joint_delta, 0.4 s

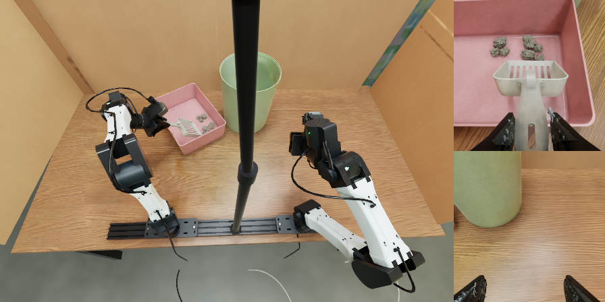R joints 23 41 61 -57 18 15, 223 -211 309, 81 -1 -58, -1 -100 0, 50. L joints 23 101 83 -60 49 78, 383 278 193, 42 -64 -64, -86 -51 -5, 21. Camera -189 48 909, 51 -2 -86, -3 -100 0

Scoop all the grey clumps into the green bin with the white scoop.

R500500500500500500501 L504523450541511504479
